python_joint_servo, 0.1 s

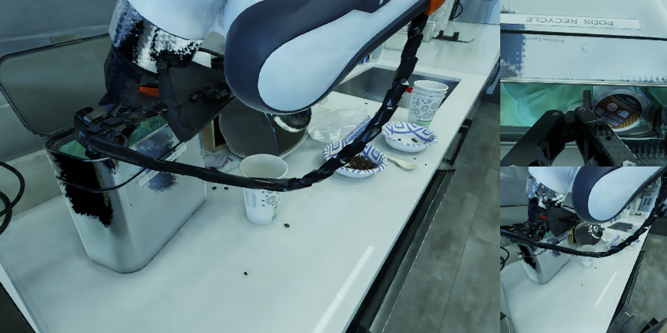R joints 22 24 27 -105 -36 160 31, 513 572 197, 42 39 -82, -67 74 1, 50. Camera 86 569 408, 74 -39 -54, -46 -89 1
arm.servo_j([0.388, 0.421, 0.474, -1.841, -0.626, 2.788, 0.548])
arm.gripper.move(0.050)

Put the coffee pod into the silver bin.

arm.servo_j([0.391, 0.405, 0.468, -1.842, -0.639, 2.782, 0.558])
arm.gripper.move(0.010)
